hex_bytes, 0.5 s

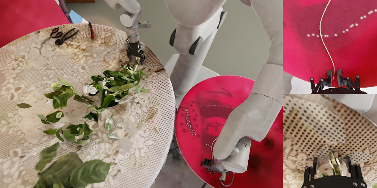R -74 784 657, 1 100 -7, 89 -4 -45, 61. L 220 792 116, 0 100 0, 92 0 -39, 12. Camera 801, -5 87 50, 100 6 0

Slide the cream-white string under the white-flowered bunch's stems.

8008008008008008002618017FA8388177F9804FFF
